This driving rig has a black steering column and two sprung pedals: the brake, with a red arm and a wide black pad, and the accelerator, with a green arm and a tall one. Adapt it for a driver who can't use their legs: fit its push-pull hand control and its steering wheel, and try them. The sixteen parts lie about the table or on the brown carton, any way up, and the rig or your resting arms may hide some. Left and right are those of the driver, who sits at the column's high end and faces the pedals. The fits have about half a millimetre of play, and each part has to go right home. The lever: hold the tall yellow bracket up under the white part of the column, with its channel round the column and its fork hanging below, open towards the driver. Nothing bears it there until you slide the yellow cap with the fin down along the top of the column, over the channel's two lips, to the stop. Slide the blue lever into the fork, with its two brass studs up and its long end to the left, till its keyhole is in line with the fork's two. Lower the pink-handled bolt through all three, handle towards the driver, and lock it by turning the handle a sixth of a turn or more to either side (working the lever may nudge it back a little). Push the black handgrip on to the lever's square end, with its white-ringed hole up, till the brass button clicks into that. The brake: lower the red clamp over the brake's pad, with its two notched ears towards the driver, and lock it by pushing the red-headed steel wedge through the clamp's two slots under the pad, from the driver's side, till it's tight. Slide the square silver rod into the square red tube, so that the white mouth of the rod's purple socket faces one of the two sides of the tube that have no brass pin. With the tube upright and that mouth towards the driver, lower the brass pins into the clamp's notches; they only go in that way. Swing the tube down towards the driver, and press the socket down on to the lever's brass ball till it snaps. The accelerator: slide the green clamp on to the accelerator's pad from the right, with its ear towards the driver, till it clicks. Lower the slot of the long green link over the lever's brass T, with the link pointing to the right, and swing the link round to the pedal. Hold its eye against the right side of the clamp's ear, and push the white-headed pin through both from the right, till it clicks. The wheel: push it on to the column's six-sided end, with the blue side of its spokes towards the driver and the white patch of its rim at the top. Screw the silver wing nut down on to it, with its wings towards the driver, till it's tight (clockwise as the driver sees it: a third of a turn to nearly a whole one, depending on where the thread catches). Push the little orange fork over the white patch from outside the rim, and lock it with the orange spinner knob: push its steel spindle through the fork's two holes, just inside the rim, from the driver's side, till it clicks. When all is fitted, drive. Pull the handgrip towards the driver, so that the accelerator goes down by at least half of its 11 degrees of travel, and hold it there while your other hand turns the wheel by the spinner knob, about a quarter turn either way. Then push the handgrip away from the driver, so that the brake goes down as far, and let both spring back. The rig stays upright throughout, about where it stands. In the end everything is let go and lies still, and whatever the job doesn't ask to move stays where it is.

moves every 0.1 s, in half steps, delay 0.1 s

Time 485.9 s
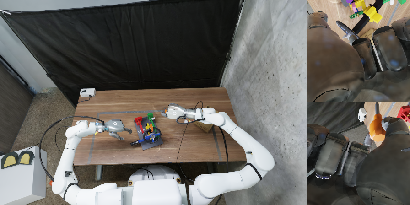C556 R515752400472568568591541496022e620716309 L446778371530596500578476558050e376755291

R502460465
R502478457503490493490
R503494438502486487490
R500494425503484485490 Le504510499
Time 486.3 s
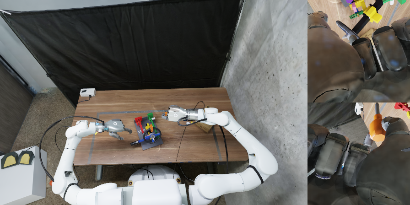C556 R515746391471570565593538501022e621714305 L446778371530596500578476558050e376755291

R500492455502490491490 Le504510499
R501512459506492491490
R503534451509490484490e503470461
R500542431511484482490e502474457
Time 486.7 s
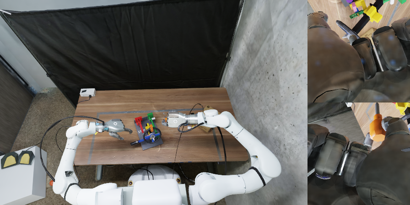C556 R515747382472572564595530509022e621711302 L446778371530595500578475558050e377756292

R501528449510488486490e502482467
R498538447511488484490
R495548450513486481490
R493556448513486481490
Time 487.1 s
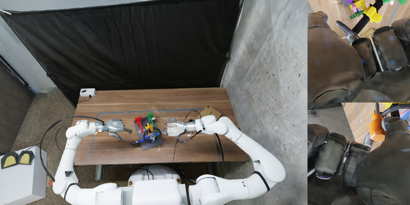C556 R515755372474570566597518519022e621707297 L446778371529596500578476558050e377756292

R494534469506492489490
R474530482503496493490
R456538494505496493490e486448537
R448554483501494494490e478448549
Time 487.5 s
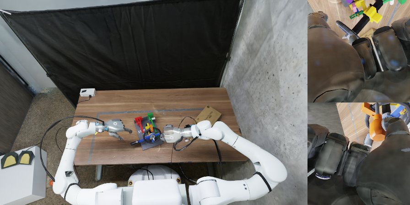C556 R512762368476568569597509524022e621704297 L446778371530596500578476558050e377756292

R463542484499496496490
R470534491
R467526498
R469524498
